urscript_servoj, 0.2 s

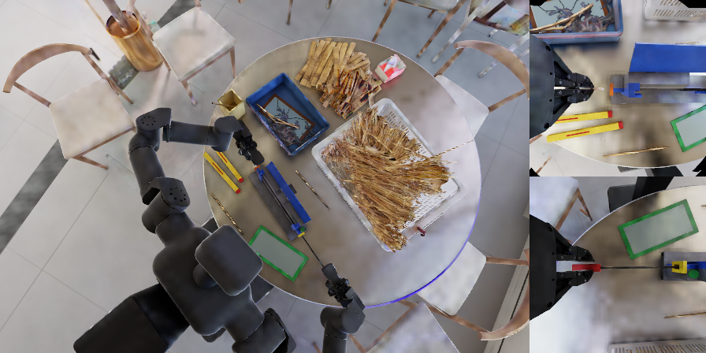R joints 19 -70 10 -126 13 39 64, 301 -343 86, 3 13 -99, 100 -9 2, 20. L joints -36 70 -60 -112 -6 29 -64, 361 312 94, -2 -17 -99, -100 10 0, 4. Camera 182 -24 1450, 13 16 -98, 78 -62 0
servoj([0.3273, -1.2153, 0.1724, -2.2035, 0.2286, 0.6873, 1.1127]) # right
rq_move(208) # right
servoj([-0.6286, 1.2294, -1.0493, -1.9607, -0.1055, 0.5137, -1.1234]) # left
rq_move(245) # left

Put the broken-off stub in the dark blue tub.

servoj([0.4986, -1.2656, 0.0088, -2.1267, 0.1622, 0.5756, 1.0683]) # right
rq_move(219) # right
rq_move(255) # left
